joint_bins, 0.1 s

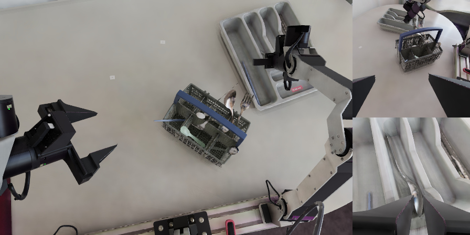R joints -13 119 74 -12 4 -4, 477 -419 51, 51 -20 -84, -19 -97 12, 15. L joints -12 76 78 -62 36 44, 273 125 293, 28 -65 -70, -92 -40 1, 87. Camera 151 -11 761, 25 -5 -97, -19 -98 0

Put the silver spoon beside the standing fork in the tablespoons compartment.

128 121 131 115 128 125 43 128 128 128 128 128 128 255
